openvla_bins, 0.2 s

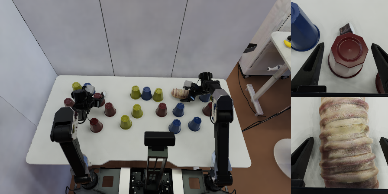R 246 -20 1148, -65 14 75, 29 -86 42, 96. L -292 -2 1070, 23 -37 90, 96 25 -14, 71. Camera 962, 2 -55 -83

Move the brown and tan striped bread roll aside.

128 127 127 128 128 128 253 129 127 128 128 128 128 188
